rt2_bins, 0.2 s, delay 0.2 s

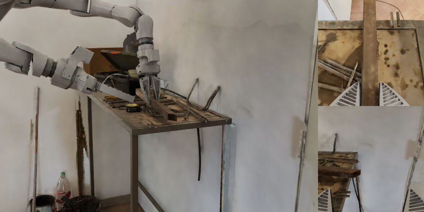R 331 -264 150, 92 0 -40, 1 -100 3, 119. L 533 -5 69, -2 -36 -93, -100 2 1, 29. Camera 8 -1307 363, 38 90 -22, 92 -39 1

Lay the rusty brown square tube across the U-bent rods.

0 128 128 128 128 128 128 3 136 149 127 125 129 116 218
